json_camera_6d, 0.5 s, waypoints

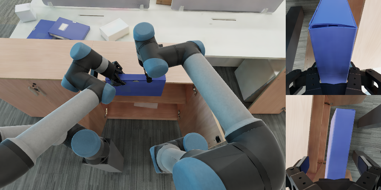R 28 -111 822, 9 39 91, 11 91 -40, 85. L -107 -86 861, 52 31 80, 2 -94 35, 37. Camera 1402, 2 -48 -88
{"right": {"position": [0.028, -0.111, 0.822], "rotation": [0.990, -0.136, -0.037, 0.110, 0.909, -0.402], "gripper": 0.085}, "left": {"position": [-0.107, -0.086, 0.861], "rotation": [-0.856, 0.163, 0.491, 0.023, -0.936, 0.350], "gripper": 0.037}}

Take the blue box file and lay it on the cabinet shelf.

{"right": {"position": [-0.018, -0.102, 0.815], "rotation": [0.996, -0.013, -0.090, -0.019, 0.937, -0.350], "gripper": 0.085}, "left": {"position": [-0.107, -0.086, 0.861], "rotation": [-0.856, 0.162, 0.491, 0.023, -0.936, 0.351], "gripper": 0.000}}
